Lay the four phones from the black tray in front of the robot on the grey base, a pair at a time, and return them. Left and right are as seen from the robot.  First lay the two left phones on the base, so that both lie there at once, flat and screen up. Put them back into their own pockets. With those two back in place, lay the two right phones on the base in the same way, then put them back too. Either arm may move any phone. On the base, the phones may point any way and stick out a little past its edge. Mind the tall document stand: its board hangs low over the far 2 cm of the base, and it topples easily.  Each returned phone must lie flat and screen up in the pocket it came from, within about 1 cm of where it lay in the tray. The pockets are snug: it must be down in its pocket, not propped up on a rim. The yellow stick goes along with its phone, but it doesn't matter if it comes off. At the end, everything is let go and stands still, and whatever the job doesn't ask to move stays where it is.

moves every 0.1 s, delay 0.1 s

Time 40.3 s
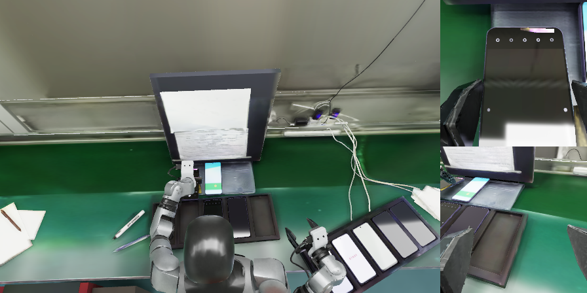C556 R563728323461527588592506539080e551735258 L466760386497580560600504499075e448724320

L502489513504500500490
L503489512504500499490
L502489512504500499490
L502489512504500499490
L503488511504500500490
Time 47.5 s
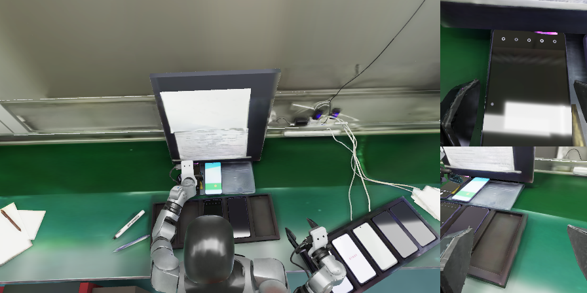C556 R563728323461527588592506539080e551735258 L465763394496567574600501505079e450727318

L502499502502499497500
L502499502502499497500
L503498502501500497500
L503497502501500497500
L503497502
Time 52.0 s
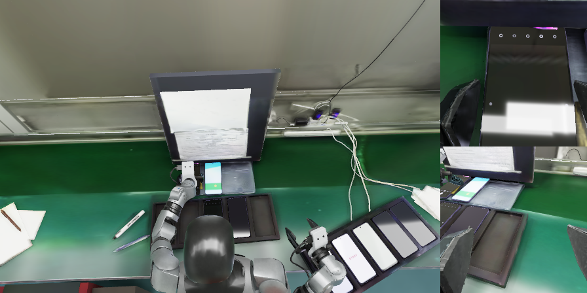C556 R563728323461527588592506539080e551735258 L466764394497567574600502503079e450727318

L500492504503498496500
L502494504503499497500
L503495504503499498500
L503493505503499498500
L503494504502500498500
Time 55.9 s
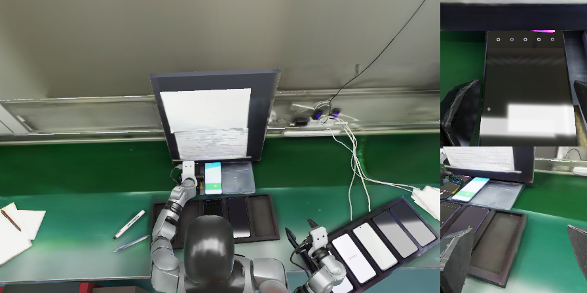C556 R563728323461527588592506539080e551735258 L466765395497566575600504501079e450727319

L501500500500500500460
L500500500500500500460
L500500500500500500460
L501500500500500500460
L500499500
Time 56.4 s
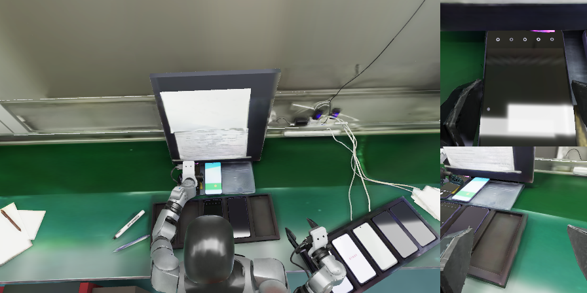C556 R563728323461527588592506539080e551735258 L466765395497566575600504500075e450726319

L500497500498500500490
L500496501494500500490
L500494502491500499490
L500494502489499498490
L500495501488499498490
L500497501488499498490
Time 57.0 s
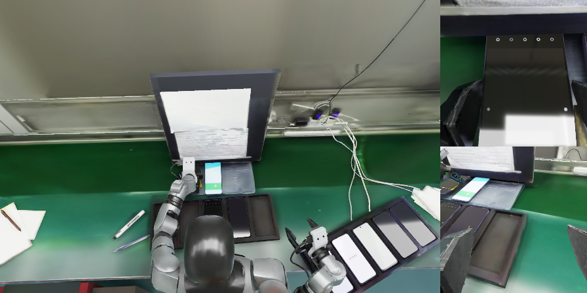C556 R563728323461527588592506539080e551735258 L466763396496574568600506499075e453722323

L499498501489499498490
L498499496493499499490
L496501492497499500490
L498498491
L501497490
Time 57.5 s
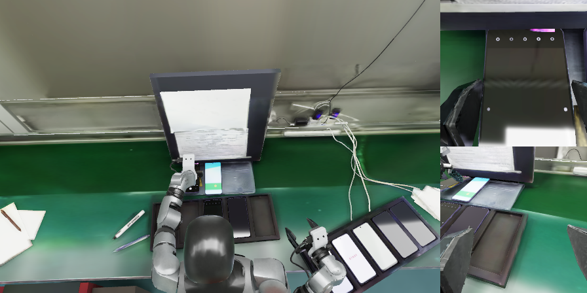C556 R563728323461527588592506539080e551735258 L466763395497581559600504500075e455716326

L501493491501500499490
L502489492502500499490
L502485492504500498490
L502482492505500498490
L502484494505500498490
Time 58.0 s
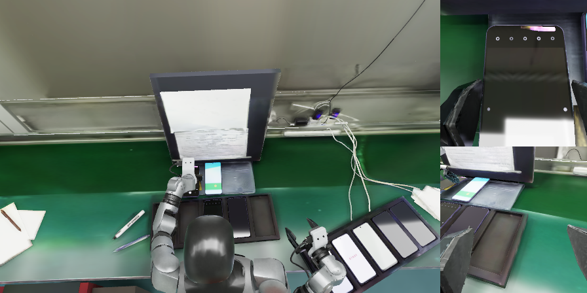C556 R563728323461527588592506539080e551735258 L466761390496580560600505500075e451722322

L502487492504500498490
L500490489503499498490
L499491486
L500490486503499498490
L500491487502499499490
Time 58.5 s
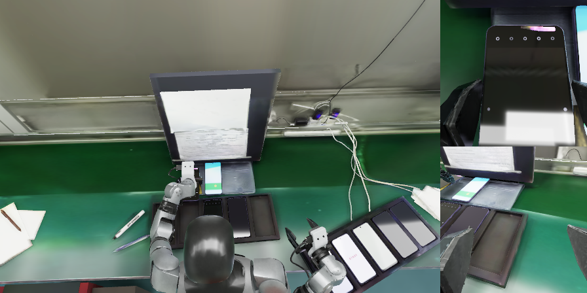C556 R563728323461527588592506539080e551735258 L466758384496577563600505500075e448727318

L500492487503499499490
L500494486502499498490
L501496484502500498490
L501496484503500498490
L501496484503500498490
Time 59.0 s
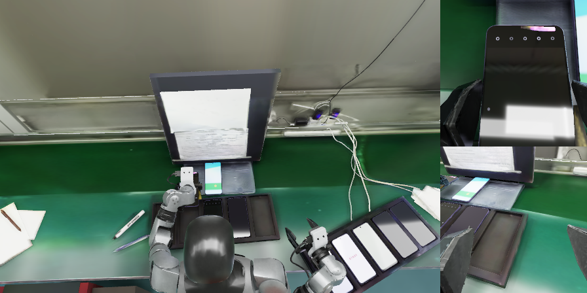C556 R563728323461527588592506539080e551735258 L466756378495576565600505502075e446732313

L501496484503499498490
L501496484
L501497487
L501497487502500499490
L501499485
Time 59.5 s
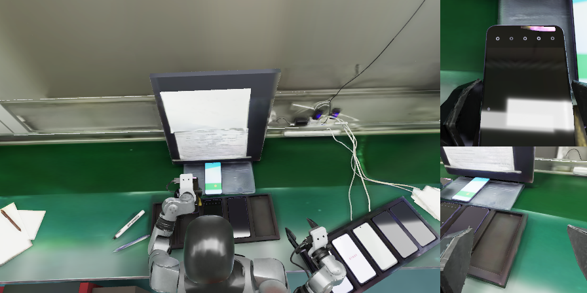C556 R563728323461527588592506539080e551735258 L466755371495573568600505503075e445736307

L501500482502500499490
L501499483
L501499483502500498490
L501498483502499498490
L500499482502499498490
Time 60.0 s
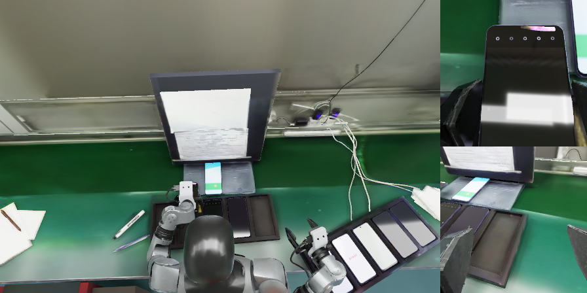C556 R563728323461527588592506539080e551735258 L466756364494572569600505503075e445739302

L500499484502499499490
L500500485502500499490
L500501485
L500502485502500499490
L499502487
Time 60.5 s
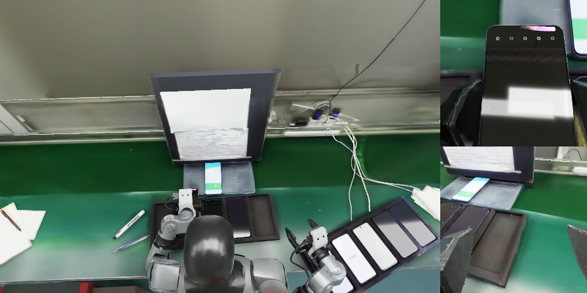C556 R563728323461527588592506539080e551735258 L466756357495570571600504503075e444742295

L499502489
L500502489501499500490
L500503489
L500503490
L500503491
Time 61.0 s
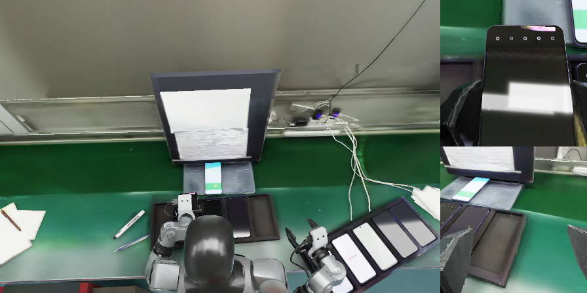C556 R563728323461527588592506539080e551735258 L466756353494568573600504505075e444743290

L500503491500500500490
L500503491
L501503493
L501504494
L500505494
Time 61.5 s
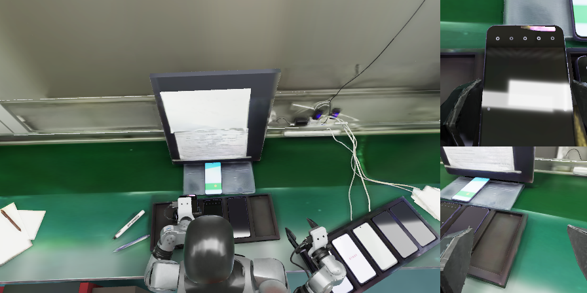C556 R563728323461527588592506539080e551735258 L466756351493567574600504505075e443744288

L501505493500500499490e504503489
L501505494e505503489
L499505494
L497505495
L499505494
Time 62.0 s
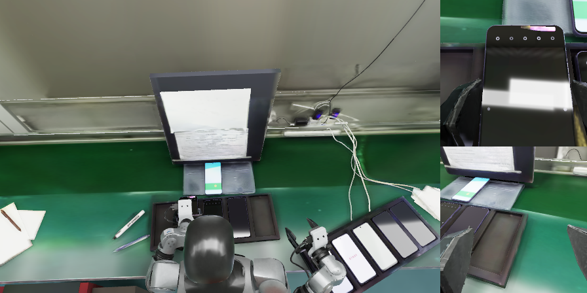C556 R563728323461527588592506539080e551735258 L466757350494567574600503505075e445744285

L499505494
L500505494
L501505493
L501505493
L501505494
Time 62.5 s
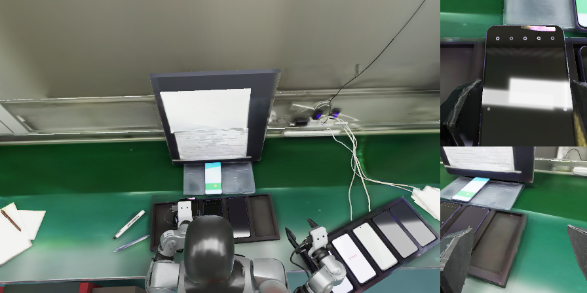C556 R563728323461527588592506539080e551735258 L466758348493566574600504505075e444744283

L500504496
L500503496
L500503496
L500503496
L500503496
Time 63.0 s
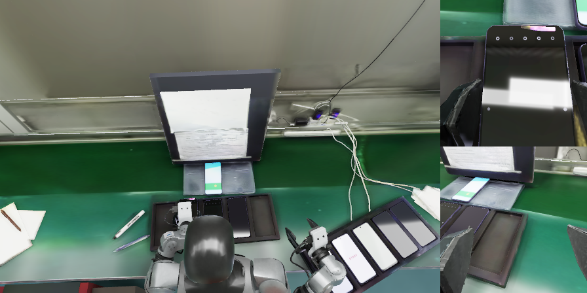C556 R563728323461527588592506539080e551735258 L466759348494566574600504505075e444744282

L501502497
L501501498
hold
hold
hold
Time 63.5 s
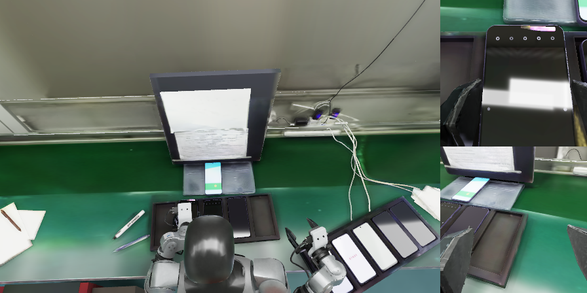C556 R563728323461527588592506539080e551735258 L466759347494567574600504505075e444744282

hold
L500500500502500500490
L500500500503500501490
L499501501503499501490
L499502502503499501490
L500503501
L499504501
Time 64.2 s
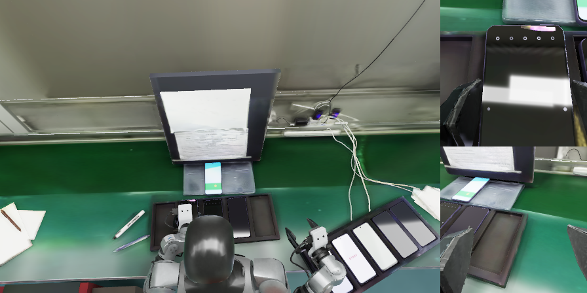C556 R563728323461527588592506539080e551735258 L466760347493565576600504506075e444744280

L499503501
L499504500
L499504499
L499504499
L498503499
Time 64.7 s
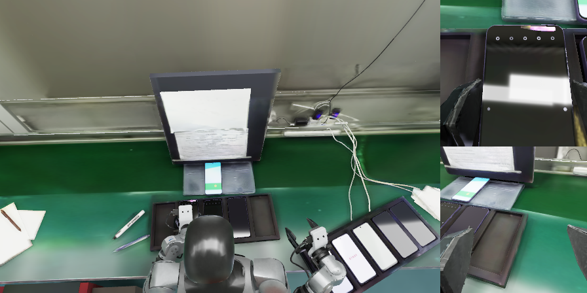C556 R563728323461527588592506539080e551735258 L466761347493564576600504506075e444744279

L499503499
L499503498
L499504499498500500490
L499505499497500500490e496498503
L499504499497500500490
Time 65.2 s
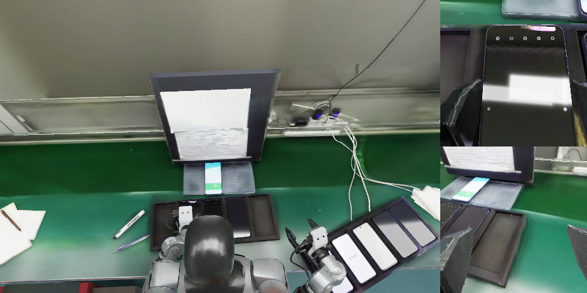C556 R563728323461527588592506539080e551735258 L466762346493565576600504506075e443744278

L500504500497500500490
L501504500497500499490
L500504501
L500502501
hold
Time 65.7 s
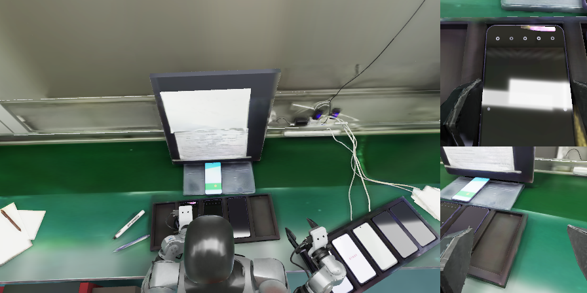C556 R563728323461527588592506539080e551735258 L466764346494568573600504505075e442744279

hold
hold
hold
hold
hold
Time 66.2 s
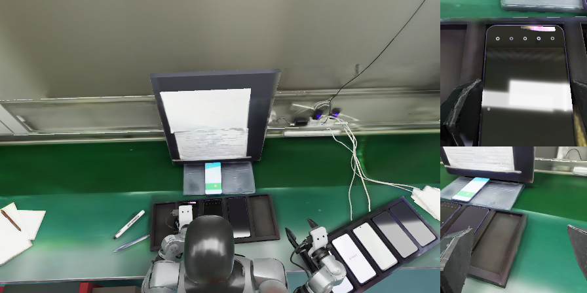C556 R563728323461527588592506539080e551735258 L466764346494568573600504505075e442744279

hold
L500501500499500500514
L500501500499500500505
L500501499
hold
hold
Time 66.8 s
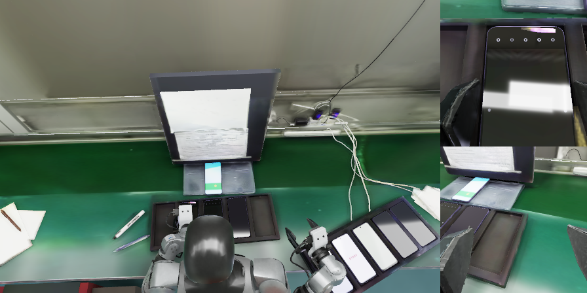C556 R563728323461527588592506539080e551735258 L466764347493568573600504505079e443744280

hold
L500498499501500500500
L500495500
L500490502503500500500
L500487504504500501500
L501485508504500500500
L502486511
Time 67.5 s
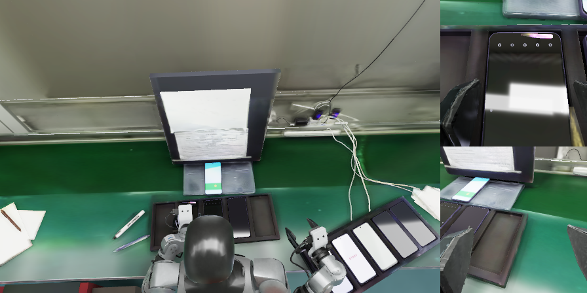C556 R563728323461527588592506539080e551735258 L466761347493566575600504506079e443744281

L502487512
L501490511
L503495511
L506498513500500500500
L507500514501500500500
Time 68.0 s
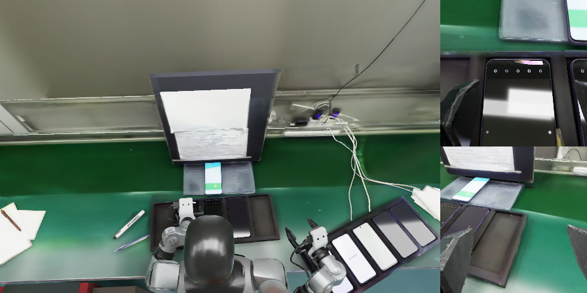C556 R563728323461527588592506539080e551735258 L467756352494565576600503505079e445744287

L508501515
L507500516502499500500
L508499516
L508499516502499500500
L505499512
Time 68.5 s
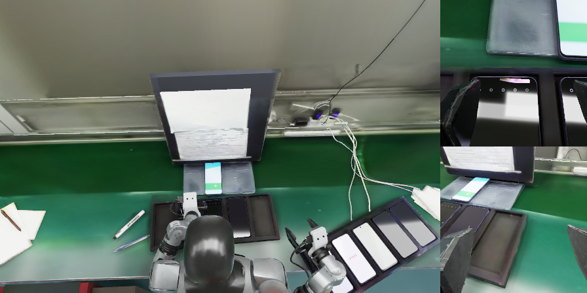C556 R563728323461527588592506539080e551735258 L471756358494564577600502505079e448744292

L505500512e510501506
L507499513502500500500e511501507
L507498516503500500500
L504498517503499501500
L508498517
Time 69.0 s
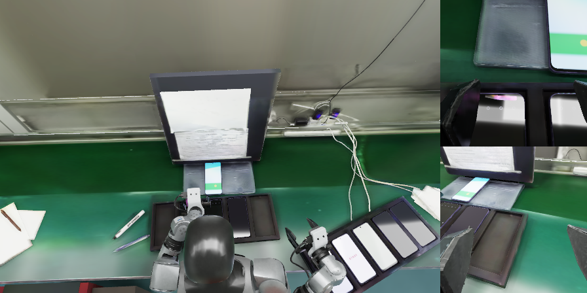C556 R563728323461527588592506539080e551735258 L474757363495563578600502505079e451744296

L509499517502499499500
L509499517
L507498514503500500500
L507498514
L508497515503500500500
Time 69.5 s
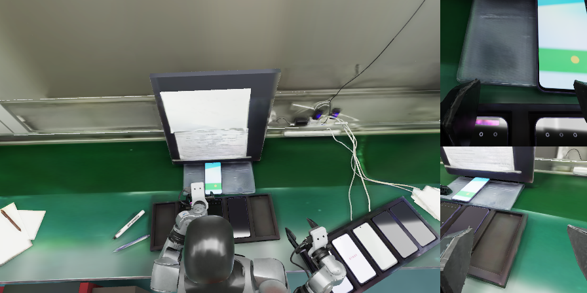C556 R563728323461527588592506539080e551735258 L478757369495562578600500506079e454743300

L508497518503499500500
L510497517503500500500
L509497517503500500500
L509497517503500500500
L509497518503499500500
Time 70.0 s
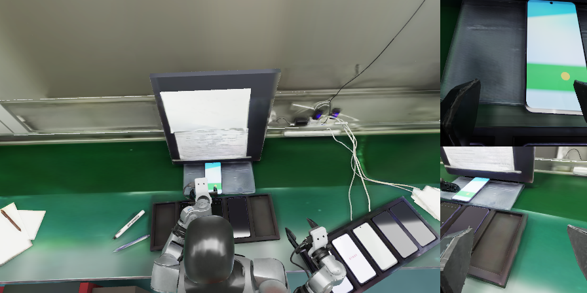C556 R563728323461527588592506539080e551735258 L481758375496561579600500506079e457741304

L508496516503499500500
L507497515503500500500
L507497514504500500500
L508497515504500500500
L508496514504500500500
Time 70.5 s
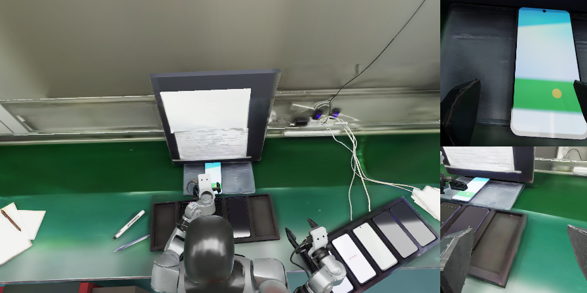C556 R563728323461527588592506539080e551735258 L484759380496560580600498506079e459739308

L507495514503500500500
L506495513503500501500
L506495512503500501500
L505495511504500501500
L505494510504501500500
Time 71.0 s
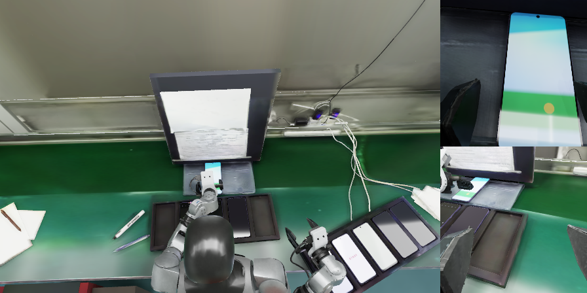C556 R563728323461527588592506539080e551735258 L487761384495559580600498507079e462737310

L505493510504501500500
L505493510504501500500
L504492509503500501500
L504493508503500501500
L504494507503500501500
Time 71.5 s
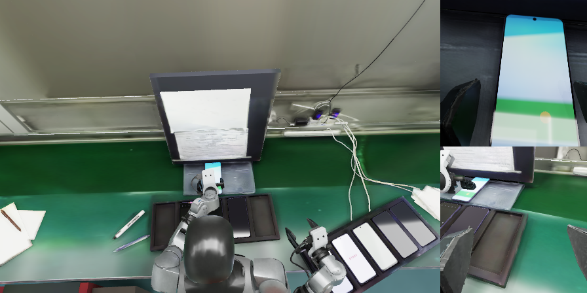C556 R563728323461527588592506539080e551735258 L488761386496559581600498507079e463736311

L503494507504500500500
L504493507504501500500
L504493508504501500500
L504494507503501501500
L504494508504501501500
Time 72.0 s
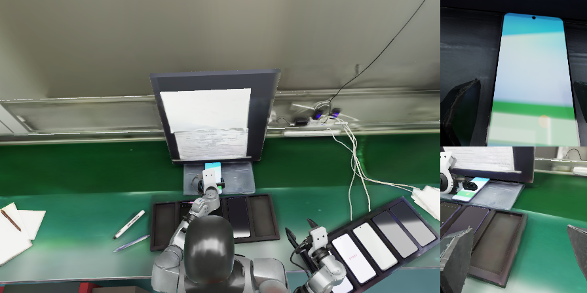C556 R563728323461527588592506539080e551735258 L488763387496559581600497507079e464736312

L504493508504501501500
L504493508504501501500
L505493507503501501500
L505493507503501501500
L504493507504501501500
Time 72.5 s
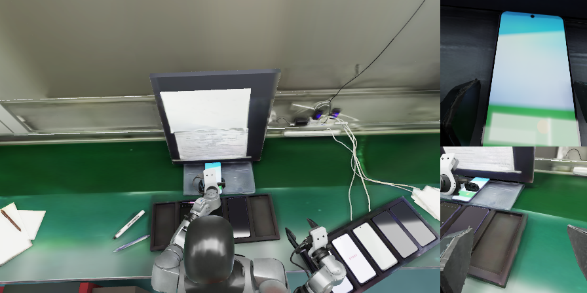C556 R563728323461527588592506539080e551735258 L489764388496559581600497507079e465735312

L503492507504501501500
L503491506504501501500
L503491505503501501500
L503491505503501501500
L503491505503501500500
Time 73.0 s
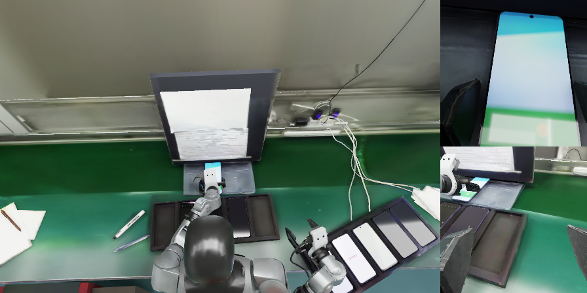C556 R563728323461527588592506539080e551735258 L489764389496558581600497507079e465735313

L502493504
L501495502
L501496501
L501497501
hold
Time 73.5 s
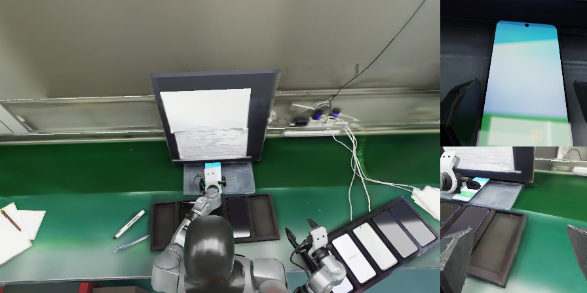C556 R563728323461527588592506539080e551735258 L490763390497556583600497506079e465735313

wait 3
L499502500
L500503500
L499503500
L499505499
L500505499
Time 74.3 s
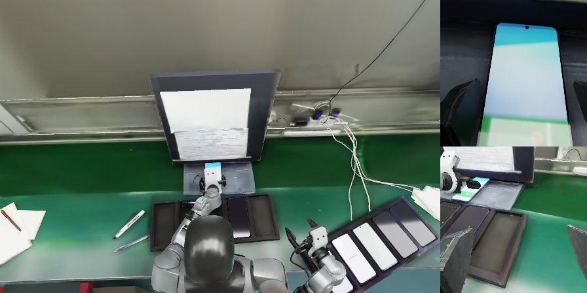C556 R563728323461527588592506539080e551735258 L490762390497556583600497506079e465735313

L500506499
L501506499
L502504499
L502503499
L502502499
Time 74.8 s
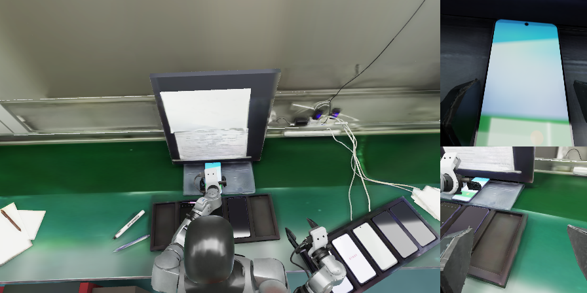C556 R563728323461527588592506539080e551735258 L490764390497556583600497506079e466735313

L501502500500502503500
L500502500500503505500
L500503500500504506500
L500504499499504506500
L500503499499503504500
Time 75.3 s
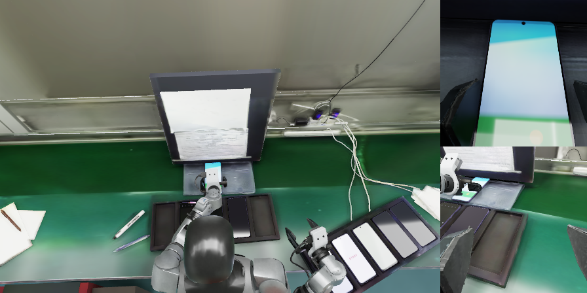C556 R563728323461527588592506539080e551735258 L491764390496555583600502503079e466734314

L500503499499502503500
L499502500
hold
hold
hold
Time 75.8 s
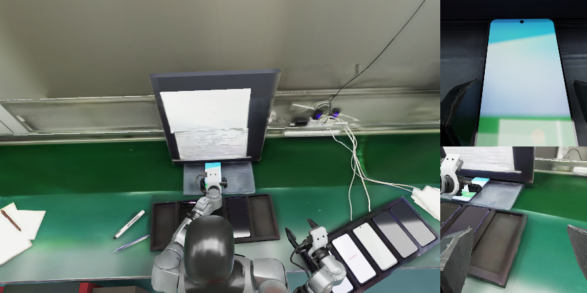C556 R563728323461527588592506539080e551735258 L491764390497556583600505501079e466734314

hold
hold
hold
hold
L500500500500500500460
L500500500500500500460
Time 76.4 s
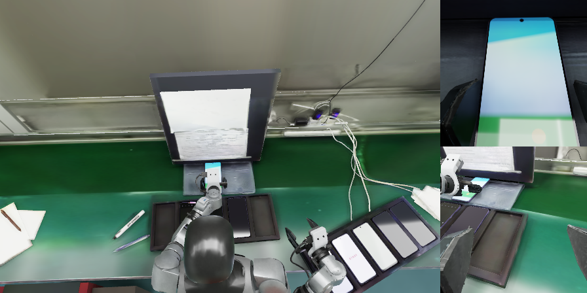C556 R563728323461527588592506539080e551735258 L491765390497556583600505501077e466734314

L501500500500500499460
L501500500500500499460
L500500500500500500460
L500499500499500500490
L501497500498500499490
L501495501494499499490
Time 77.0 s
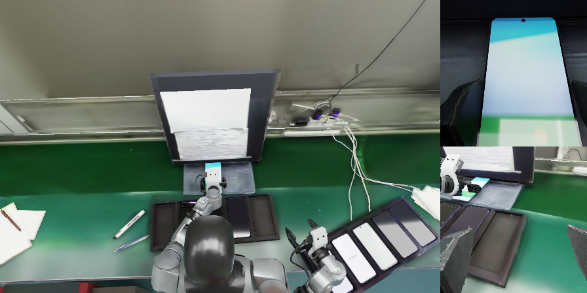C556 R563728323461527588592506539080e551735258 L490764390496556583600506500075e466733314

L501492501491499498490
L500492502489499498490
L500492501488500498490
L500494501488499498490
L500496501488499498490
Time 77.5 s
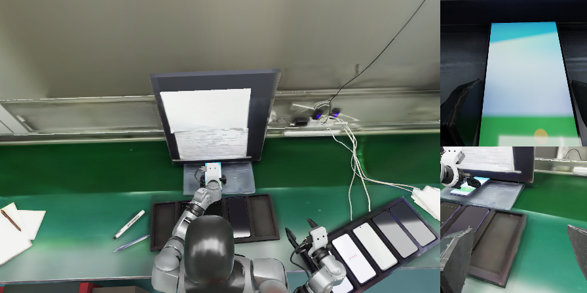C556 R563728323461527588592506539080e551735258 L490761391497567574600505500075e467729319

L500498497492499499490
L501500492496500499490
L502498490
L503498489
L503494490
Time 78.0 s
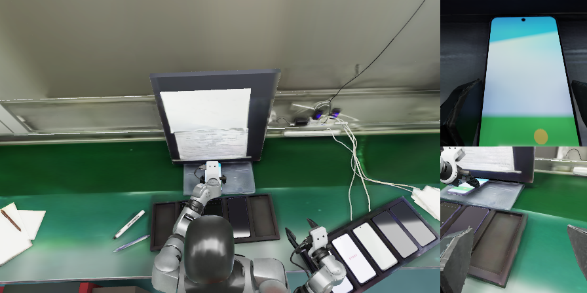C556 R563728323461527588592506539080e551735258 L490761389497573568600505500075e467727320

L502490491502500499490
L502486491504500498490
L502484491505500498490
L502485493505500498490
L497489493503499499490
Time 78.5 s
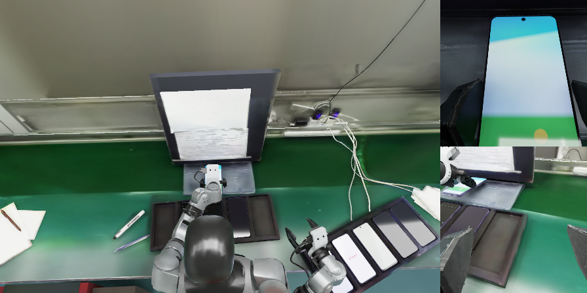C556 R563728323461527588592506539080e551735258 L491758384497571570600505500075e466731317

L493494491
L490496489
L489495488502499499490
L491495489
L490495489
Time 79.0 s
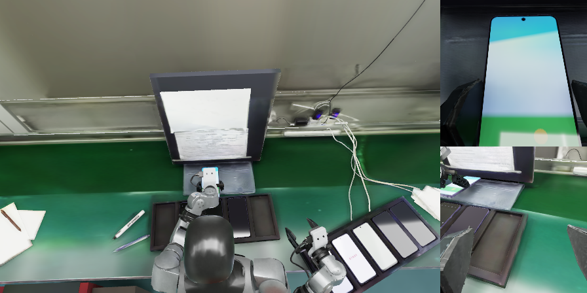C556 R563728323461527588592506539080e551735258 L487756380496569572600505501075e463735313

L489496489
L488497489502500499490
L489497489
L489497489
L489497488
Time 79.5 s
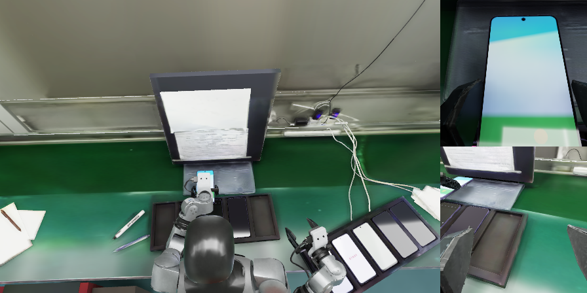C556 R563728323461527588592506539080e551735258 L482755375496568573600505501075e460738309

L489497488501499498490
L492498492
L492498492
L490500491501500499490
L487500488
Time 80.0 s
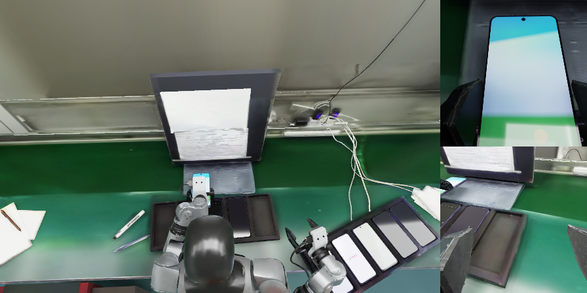C556 R563728323461527588592506539080e551735258 L478755371496567574600504502075e457740305

L488499488502500499490
L488499488
L487500489
L488499489
L488500488501500499490
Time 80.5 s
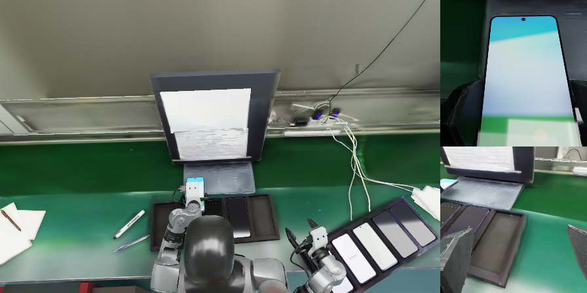C556 R563728323461527588592506539080e551735258 L472755366495566575600505503075e453742300

L488500488
L487500488502500499490
L488499488
L487500488
L488499489501499499490
